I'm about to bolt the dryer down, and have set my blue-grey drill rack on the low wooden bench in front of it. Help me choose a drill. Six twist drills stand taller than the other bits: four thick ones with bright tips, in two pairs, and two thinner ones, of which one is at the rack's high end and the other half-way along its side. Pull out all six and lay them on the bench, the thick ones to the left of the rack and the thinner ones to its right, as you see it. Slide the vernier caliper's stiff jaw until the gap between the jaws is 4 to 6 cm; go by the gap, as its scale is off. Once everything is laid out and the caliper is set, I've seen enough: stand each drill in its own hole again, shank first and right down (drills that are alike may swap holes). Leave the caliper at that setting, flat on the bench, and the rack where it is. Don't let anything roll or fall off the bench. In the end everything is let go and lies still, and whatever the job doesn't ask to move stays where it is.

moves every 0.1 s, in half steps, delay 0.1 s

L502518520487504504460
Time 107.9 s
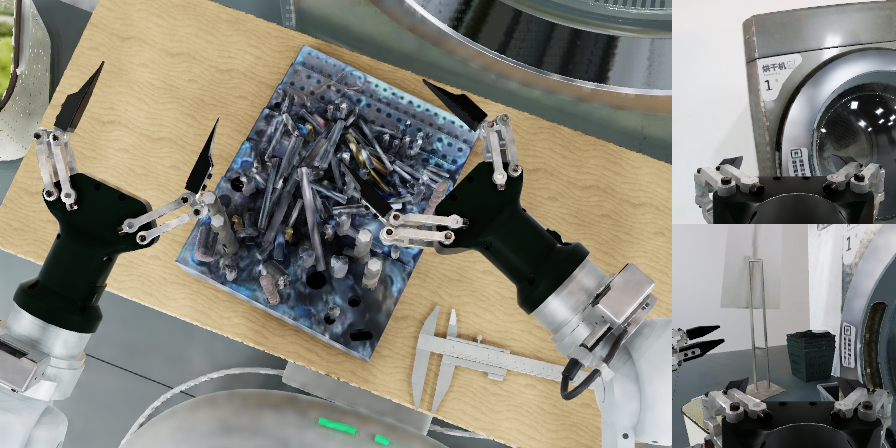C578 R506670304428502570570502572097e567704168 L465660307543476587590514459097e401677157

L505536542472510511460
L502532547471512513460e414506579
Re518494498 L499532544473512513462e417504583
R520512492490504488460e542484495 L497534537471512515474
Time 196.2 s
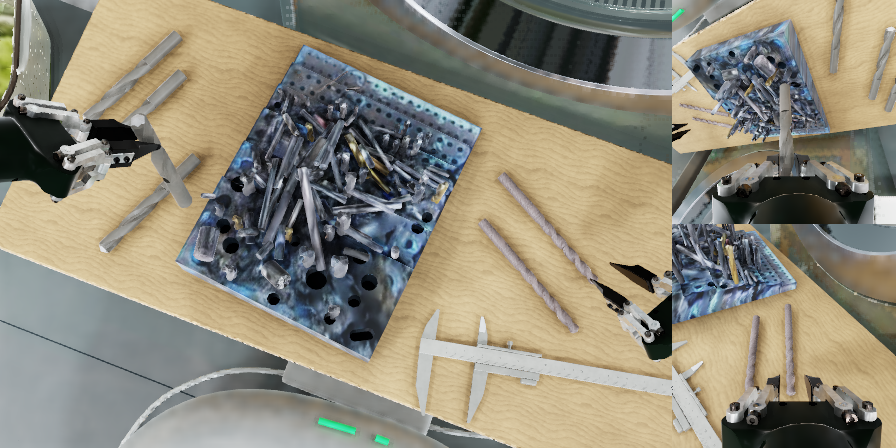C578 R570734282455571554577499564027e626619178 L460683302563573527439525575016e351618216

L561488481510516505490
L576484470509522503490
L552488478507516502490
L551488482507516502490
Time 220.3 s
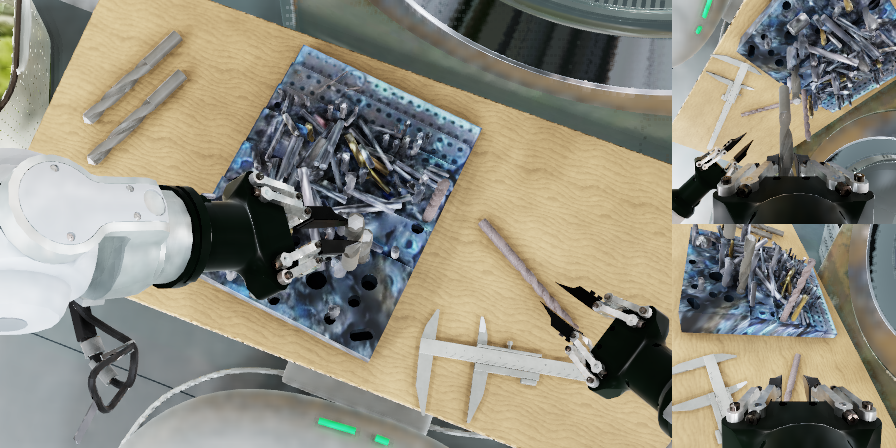C578 R553719272457571556558474577023e625623160 L505680281566574516475502597016e364622257

R559544473488520514500 L527554487503512501490e527488540
R545544482489516512500 L508556493e515482521
R534538487490512509500 L497552499
R528530489492510509500 L501538497
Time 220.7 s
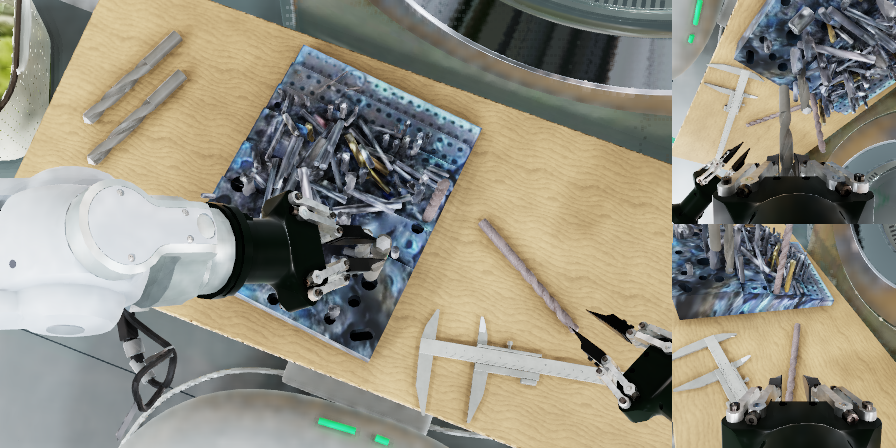C578 R562727267457571555568486572023e624623156 L508691279566574513480500598016e368621264

R521524493495508506500 L501530497
R512522498495508506500 L501524497
R504520505494508508500 L500520500
R502518506494508508500 L500516500e507486508
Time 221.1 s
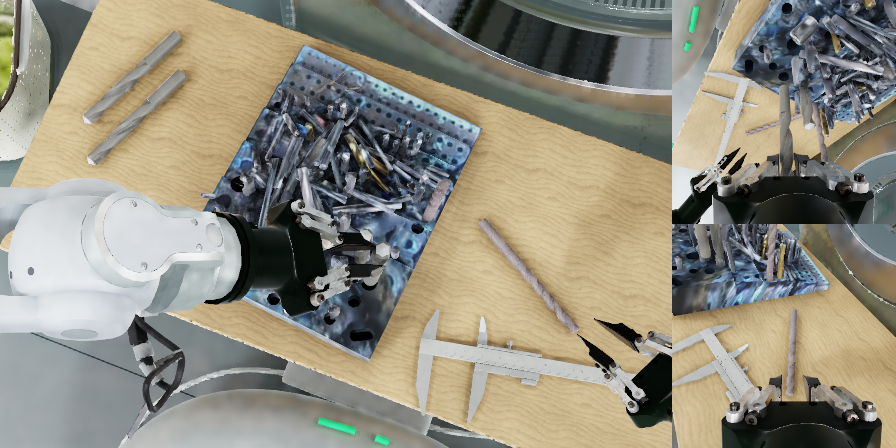C578 R563731267456571555573493568023e624624157 L508696279566574513480501598016e369622266

R502516508495508506500 L500514500e507484508
R500514506495508506500 L500512500
R500514506495506506500 L501510502
R502514506495506506500 L502510499
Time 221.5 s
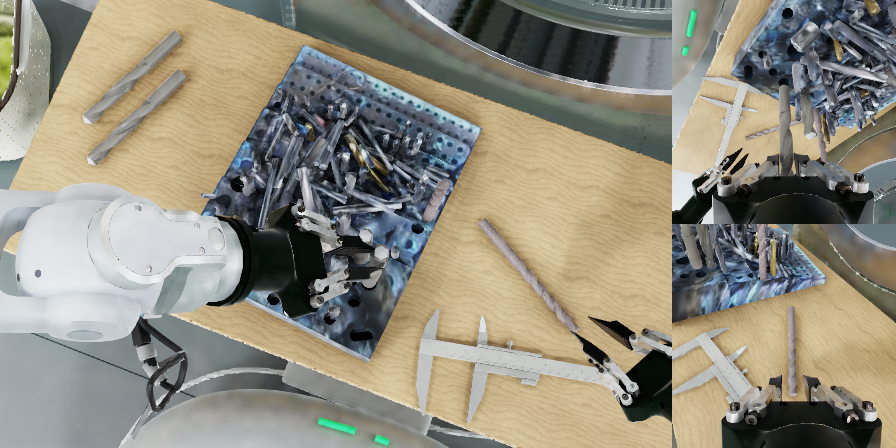C578 R563734268455571554576499565023e625625160 L508699279566574513480501598016e370621267

R504510505 L500506500
R503504503e499508496
R504500501e498508492
R508496506
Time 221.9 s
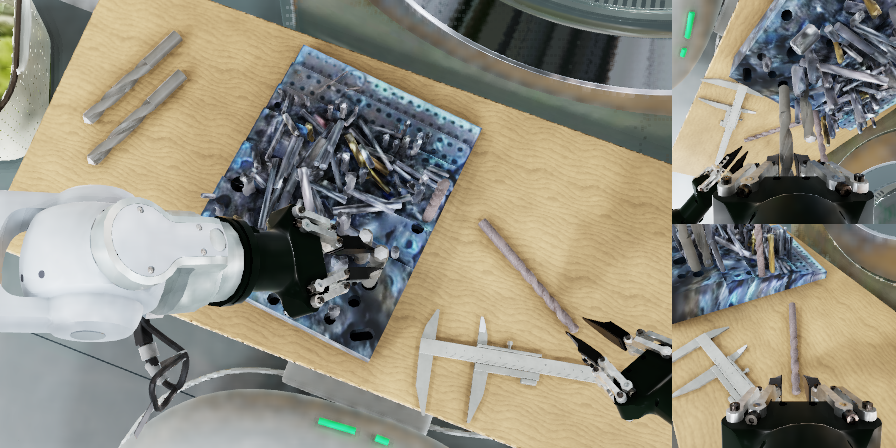C578 R562735267455571554577501564023e625626161 L508700279566574513479501598016e371621267

R506496506
R505500503
R505498503
R503498503
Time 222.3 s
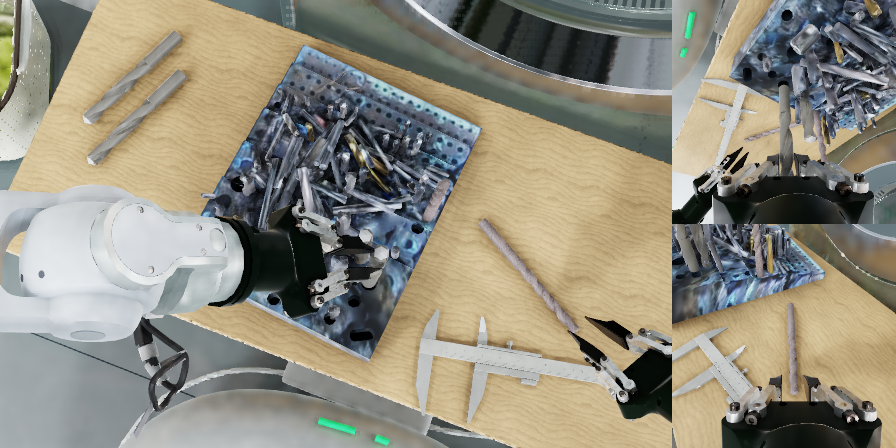C578 R563735268455571554577501564023e625626161 L508700279566574513480501598016e371621267

hold
hold
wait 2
L499504498
L499510496
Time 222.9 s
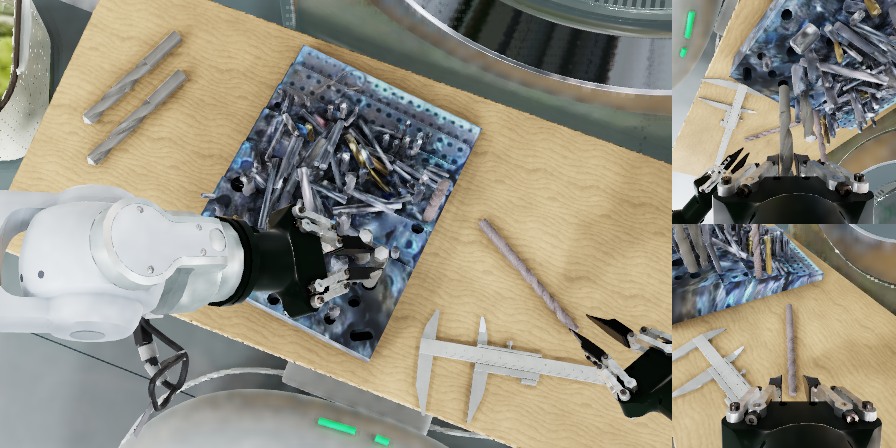C578 R563735268455571554577500564023e625626161 L508700279566574513480500598016e371621267

L499514496
L499518496
L500518500
L498514501e507492510
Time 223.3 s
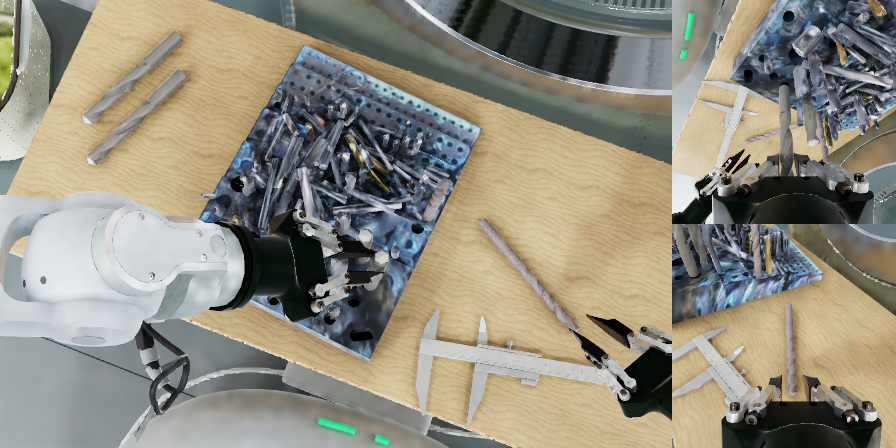C578 R563735268455571554577500564023e625626161 L509702278566574513480501598016e371621267

L497508503e507490508
L499504503
hold
hold
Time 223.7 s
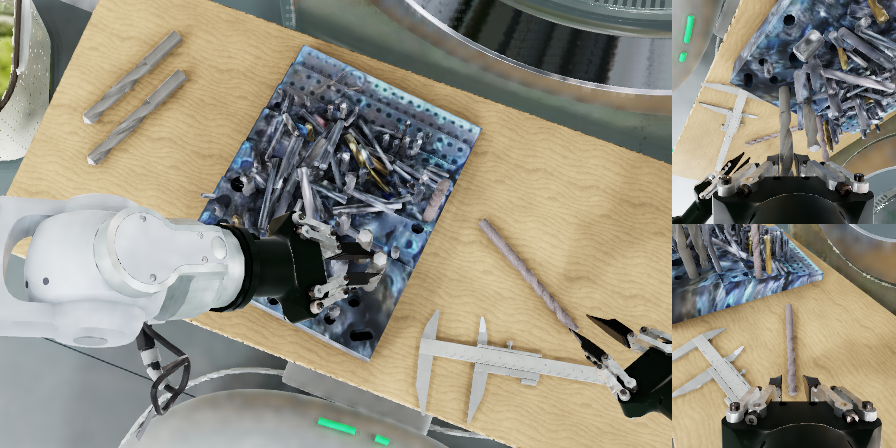C578 R563735268455571554577500564023e625626161 L508703278566574513480501598016e372620268

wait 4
L498516501
L498528501
L496534499500500500490
L497522499
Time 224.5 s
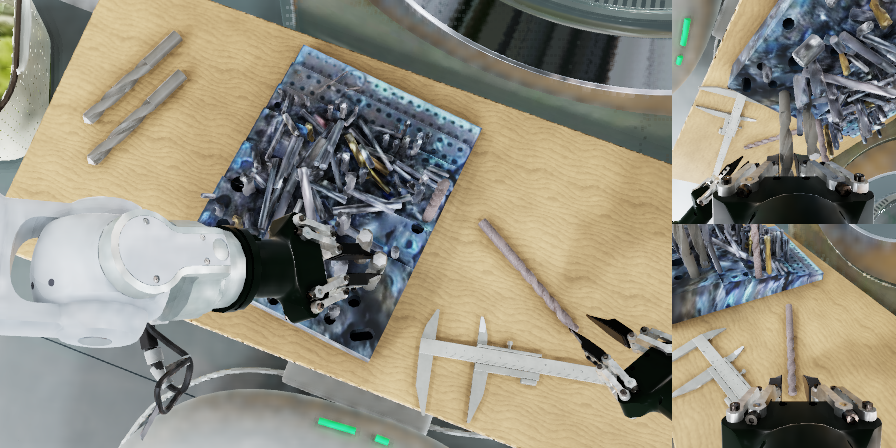C578 R563735268455571554577500563023e625626161 L508707279567573514480500598016e372621269

L497518499
L499516498
L497518499499500498490
L497518499
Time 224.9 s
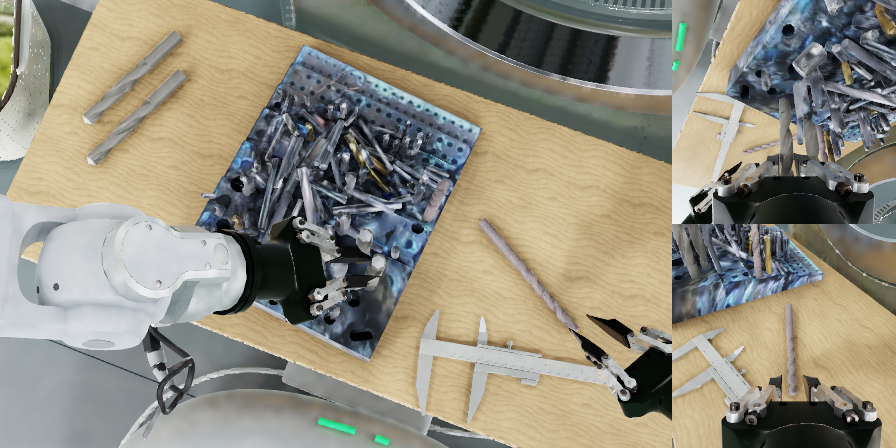C578 R563735268455571554577500563023e625626161 L508710279567573514480500598016e373622270

L497518499
L497516499e507494508
L499512498e507492508
L498506501
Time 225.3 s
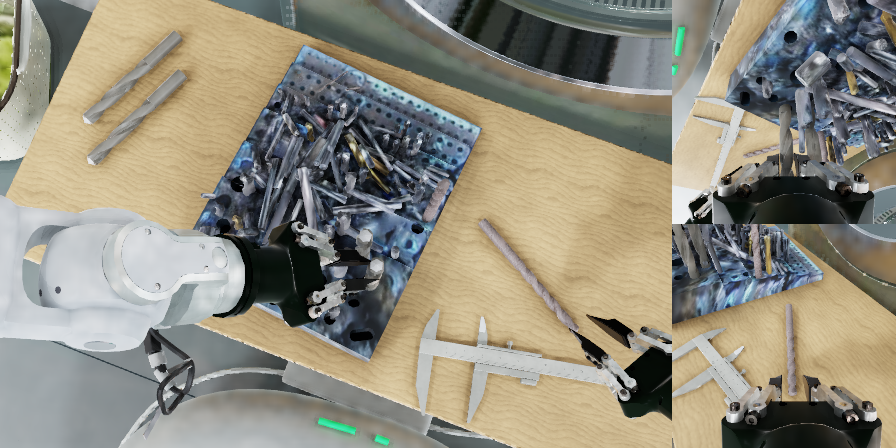C578 R563735268455571554577500563023e625626161 L508713279567573513480501598016e374622271

hold
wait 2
R491514511 L500498500502500499514
R485526519 L500498500502500499510
R479528519 L499500498500500500508
